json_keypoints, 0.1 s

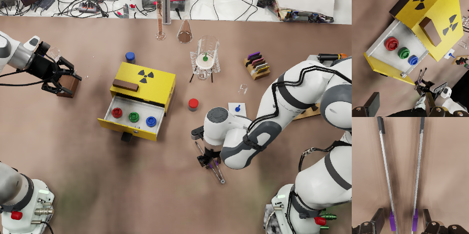R 155 -208 15, -19 -9 -98, 44 -90 -1, 56. L 371 341 272, -14 -75 -64, 54 -60 59, 65. Camera -198 -30 1184, 44 -1 -90, 2 -100 2
{"right": {"points": [178.0, -197.8, 132.1, 138.2, -174.3, 15.1, 171.3, -242.5, 14.7]}, "left": {"points": [387.8, 431.7, 348.7, 394.3, 315.9, 296.4, 348.2, 366.8, 246.7]}}

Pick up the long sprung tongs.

{"right": {"points": [178.2, -198.9, 132.6, 139.2, -176.9, 15.5, 171.0, -242.4, 15.2]}, "left": {"points": [387.7, 431.7, 348.8, 394.2, 315.9, 296.4, 348.3, 366.7, 246.8]}}
